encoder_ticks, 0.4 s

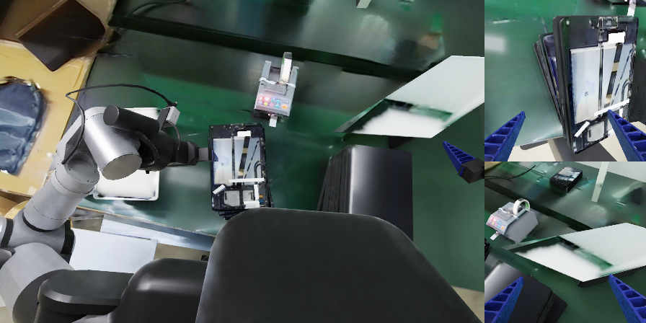R joints 38 -66 -59 -123 -105 58 -114, 347 -415 371, 76 30 -58, 40 -91 5, 103. L joints -19 52 -10 -130 70 90 38, 304 154 185, 18 -41 -89, 3 -91 42, 103. Camera 134 27 895, 24 2 -97, 7 -100 0
2477,1295,1380,644,853,2705,748,103,1830,2635,1938,573,2839,3075,2480,103

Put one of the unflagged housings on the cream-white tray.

2477,1295,1380,644,853,2705,748,103,1781,2636,1895,574,2812,3097,2433,103
